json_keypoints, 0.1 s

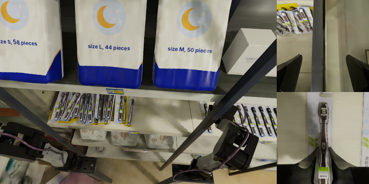R 336 -441 23, 73 0 -69, -1 -100 -1, 17. L 108 590 213, 48 0 -87, 0 100 0, 87. Camera -110 -17 912, 55 3 -84, 7 -100 2
{"right": {"points": [248.8, -441.1, 105.3, 336.2, -422.0, 23.3, 336.0, -459.2, 22.8]}, "left": {"points": [49.4, 589.9, 318.4, 107.8, 643.1, 213.4, 107.4, 536.1, 213.5]}}

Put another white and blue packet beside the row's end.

{"right": {"points": [248.8, -440.9, 105.3, 336.3, -428.5, 23.3, 336.2, -451.9, 23.0]}, "left": {"points": [49.4, 589.7, 318.6, 107.9, 642.9, 213.6, 107.5, 535.9, 213.7]}}
